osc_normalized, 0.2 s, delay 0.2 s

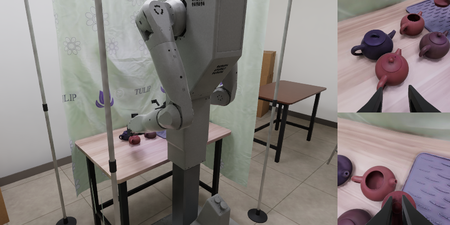R 529 -122 113, 62 43 -65, 44 -88 -16, 12. L 365 121 123, 75 -40 -54, -47 -88 0, 31. Base. Camera -937 842 793, 75 -57 -34, -61 -80 0

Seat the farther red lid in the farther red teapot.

[0.000, 0.035, -0.055, -0.018, 0.017, -0.007, 1.00, 0.000, 0.000, 0.000, 0.000, 0.000, 0.000, 0.30, 0.000, 0.000, 0.000]
